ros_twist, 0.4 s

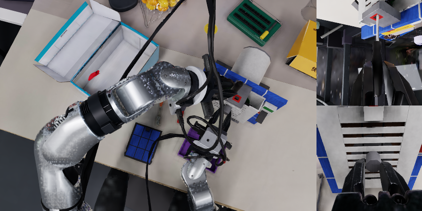R 370 -76 128, 99 -14 -1, -14 -99 1, 18. L 363 -52 290, 44 -69 -58, 84 54 -1, 12. Camera 140 12 807, 25 11 -96, 39 -92 0

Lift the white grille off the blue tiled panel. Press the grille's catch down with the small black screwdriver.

right_twist: {linear: {x: 0.000, y: 0.000, z: 0.000}, angular: {x: 0.00, y: 0.00, z: 0.00}}
right_gripper: {position: 0.000}
left_twist: {linear: {x: 0.006, y: -0.009, z: -0.008}, angular: {x: -0.04, y: -0.02, z: -0.01}}
left_gripper: {position: 0.000}
